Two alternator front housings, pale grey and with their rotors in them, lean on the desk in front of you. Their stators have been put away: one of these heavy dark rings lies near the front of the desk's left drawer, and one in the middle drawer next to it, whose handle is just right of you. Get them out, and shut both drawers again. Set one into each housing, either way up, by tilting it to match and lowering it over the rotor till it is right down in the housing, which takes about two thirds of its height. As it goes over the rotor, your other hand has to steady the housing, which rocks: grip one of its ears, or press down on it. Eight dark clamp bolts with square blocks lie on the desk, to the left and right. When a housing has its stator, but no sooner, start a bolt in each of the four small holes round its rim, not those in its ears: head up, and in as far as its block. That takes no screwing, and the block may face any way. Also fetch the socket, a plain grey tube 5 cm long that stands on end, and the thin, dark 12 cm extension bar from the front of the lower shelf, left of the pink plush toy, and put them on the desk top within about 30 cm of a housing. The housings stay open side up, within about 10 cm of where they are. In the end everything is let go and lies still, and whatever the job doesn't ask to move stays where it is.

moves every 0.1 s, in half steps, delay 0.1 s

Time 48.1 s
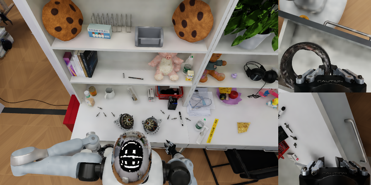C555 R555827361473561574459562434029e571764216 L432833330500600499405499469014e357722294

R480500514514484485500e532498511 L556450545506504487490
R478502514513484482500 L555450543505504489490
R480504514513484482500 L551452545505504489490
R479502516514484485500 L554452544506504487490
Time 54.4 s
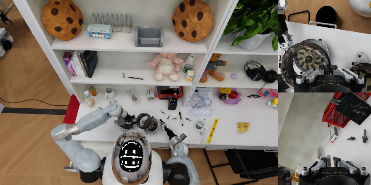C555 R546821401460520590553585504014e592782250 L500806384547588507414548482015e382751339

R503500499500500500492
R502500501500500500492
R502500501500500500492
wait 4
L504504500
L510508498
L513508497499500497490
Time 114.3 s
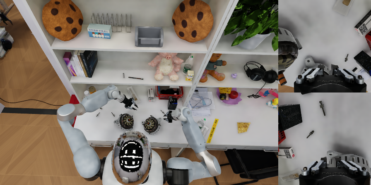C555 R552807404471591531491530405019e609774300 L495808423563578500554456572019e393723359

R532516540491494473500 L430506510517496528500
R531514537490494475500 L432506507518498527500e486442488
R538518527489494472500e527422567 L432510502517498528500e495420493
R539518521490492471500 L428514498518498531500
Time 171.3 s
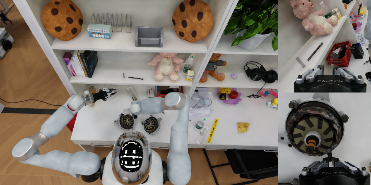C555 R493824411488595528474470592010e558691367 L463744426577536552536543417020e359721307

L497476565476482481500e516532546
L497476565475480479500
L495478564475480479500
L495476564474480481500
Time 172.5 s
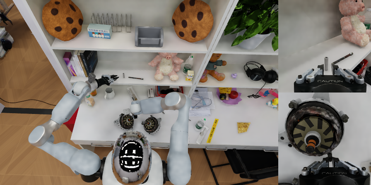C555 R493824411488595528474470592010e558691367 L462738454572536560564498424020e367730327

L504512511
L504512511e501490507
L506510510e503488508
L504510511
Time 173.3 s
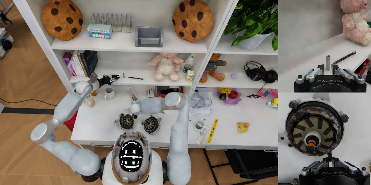C555 R493824411488595528474470592010e558691367 L464741457572536559564497423020e368729330

hold
R500500500502500501514
R500500500502500501509
R500502500500500500507
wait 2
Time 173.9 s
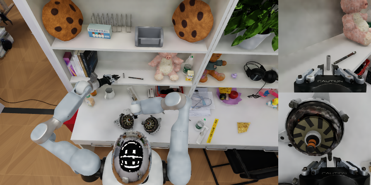C555 R493824411488595529474469592019e559690367 L464741457572536559564498424020e368729330

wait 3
R512472495
R523444489499502502500
R540448504501508512500
R551468518503514521500
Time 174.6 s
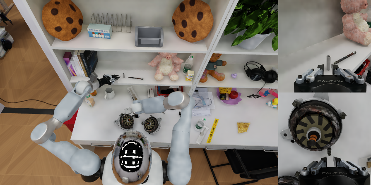C555 R496818411486595529476468592019e564687365 L464741457572536559564498424020e368729330

R566486524500520527500
R567494526500520527500
R567498526500522527500
R565500525500522527500
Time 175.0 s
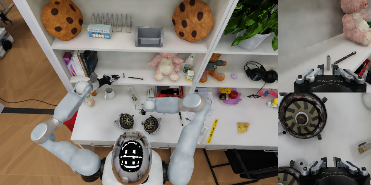C555 R508815416473590534494464593019e583688359 L464741457572536559564498424020e368729330

R567500526499522529500
R568502525499522529500
R574504525500522527500
R574506521501522530500
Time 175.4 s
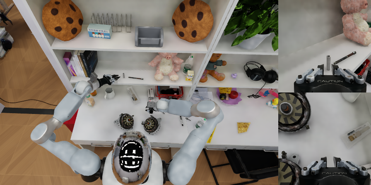C555 R520815421460583539515464592019e600694350 L464741457572536559564498424020e368729330

R575510515501524530500
R576516508501526530500
R574518503500524531500e564554438
R577520498500524531500e558556437
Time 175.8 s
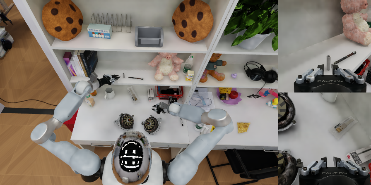C555 R533817424449572547537469587019e613702340 L464741457572536559564498424020e368729330

R573520496501524530500
R569522491501524530500
R569526487501522530500
R571530483500522527500
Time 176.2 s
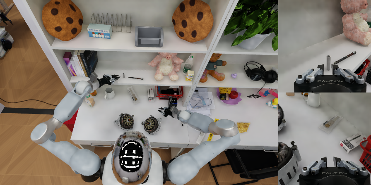C555 R546821422443559557557479579019e623712329 L464741457572536559564498424020e368729330

R570528481500522527500e526546451
R567526482500522527500e520546454
R545518491501514516500
R534522494500510513500
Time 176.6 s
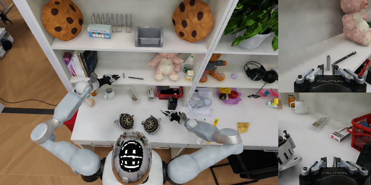C555 R558827418442548566571490570019e627720320 L464741457572536559564498424020e368729330

R530518499501512516500
R535530493500512513500
R520516496500506509500
R508518502
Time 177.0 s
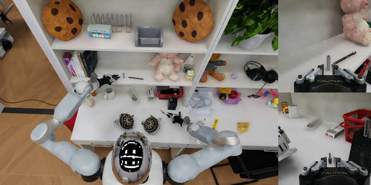C555 R564831417442542570576497565019e627724319 L464741457572536559564498424020e368729330

R497514510e496522498
R495516506e497526496
R499512506
R499512506
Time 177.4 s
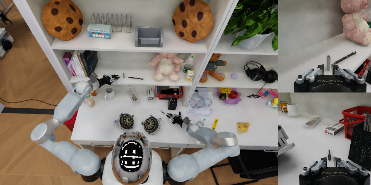C555 R564834418442541570576498565019e626728320 L464741457572536559564498424020e368729330

R496512507
R496512507
R500510504
R500502504e502514492
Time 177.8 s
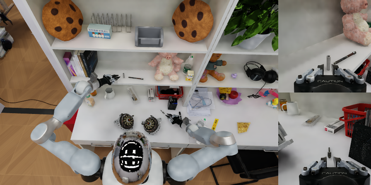C555 R563837419442542570576498565019e625730321 L464741457572536559564498424020e368729330

Re503510488
R503496504
hold
hold
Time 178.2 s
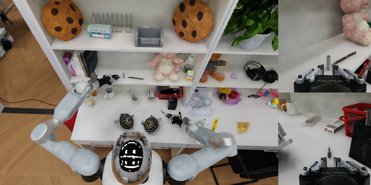C555 R563838419442541570576498565019e625731320 L464741457572536559564498424020e368729330

R499500502502502501507 L505502503498498499512
R497500505502502501507 L510504507498498499513
R494504504499500502505 L513504504500500500509
R492502507 L511506505
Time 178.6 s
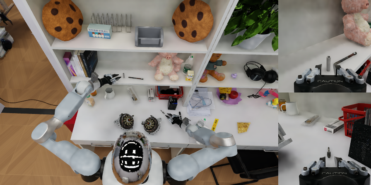C555 R563838420442541571577498564025e625732320 L465741458572536560565497424031e369730331

R495502506 L510506507
R494502508 L510508507
R494504508e499514493 L510506507
R494504508e500516491 L510506507e504488511
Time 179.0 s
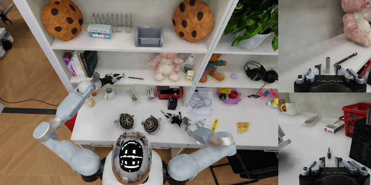C555 R562838421442541570577498564025e625733321 L467742460572536560565497424032e370730333

R496502509500502500500 L512506508e504488511
R498502508 L506506505
R492502507 L508506506
R492502507 L509506509
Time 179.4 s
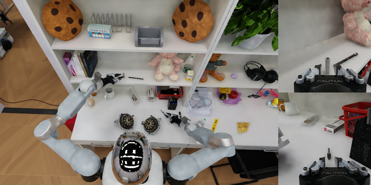C555 R561839422442541571577498564025e624735321 L469743461571536560565497424032e371729335

R492504507 L511506510
R494504508 L509504509
R493504510502502501500 L507504508
R495502511e498514495 L509506509
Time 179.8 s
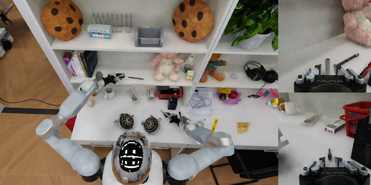C555 R560840423442541571577498564025e623735322 L471744463572536560565497424032e373730337

R492504507e498514495 L509506509e505490512
R494502508 L509506509e505488512
R494504508 L504504506
R492504512
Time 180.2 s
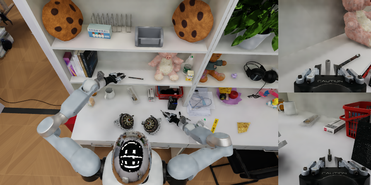C555 R558841424443541571577498564025e623738322 L473745465571536560565497424032e374729339

R493506510
R494506508
R496508507
R496508507
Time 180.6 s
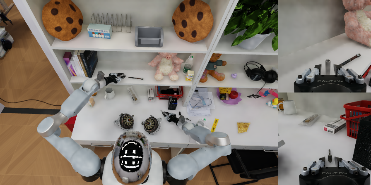C555 R557842426442541571577498564025e622739323 L473745465571536560565497424032e374728339

R496510503
R500500500
R500500500
hold
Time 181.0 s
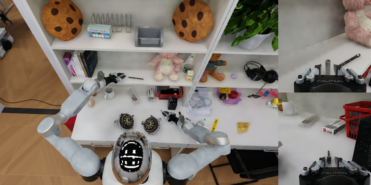C555 R557842427443540571577498563025e621739324 L473745465571536560565497424032e374728339

hold
hold
R498502499502500501474 L500500500500500500468
R498500499502500501474 L500500500500500500468
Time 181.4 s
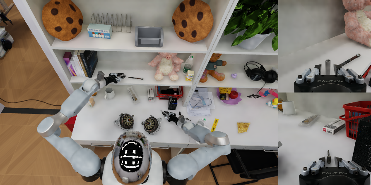C555 R557842427443540571577498563021e621739324 L473745465571536560565497424026e374728339

R500502500500500500484 L500500500500500500480
R499500502500500500490 L500500500500500500489
R500500500500500500490 L500500500500500500489
R500500500500500500490 L500500500500500500489
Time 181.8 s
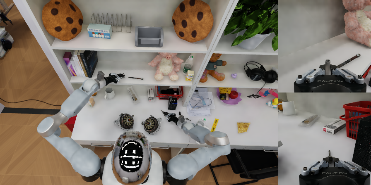C555 R557842427442540571577498563010e622739324 L473745465571536560565497424012e374728339

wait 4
R500470500 L499474497
R500438500 L498446495500504500490
R493418496508492493490 L493452474503510499490
R484420492514486485490 L480478459503514499490
R484440492511488487490 L481502462499512502490
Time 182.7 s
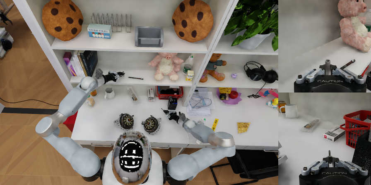C555 R557831427442541571575492566010e625733320 L472738461575535556561497421012e373726338

R483442489512486484490e517478470 L484502459499510502490
R480436486518480478490e519476467 L485500444500510500490
R477420489520478477490 L476506439500510500490
R475424488520478477490 L482514438500510500490
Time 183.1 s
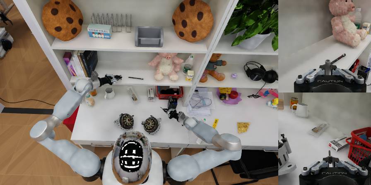C555 R554820424440543567563474573010e629727315 L469738452579536550555497416012e368725331

R469430485520478477490 L485530448500508500490
R468438480520478477490 L489546454499508502490
R461446474520476477490 L493560470497506501490
R460456472519476474490 L495564482
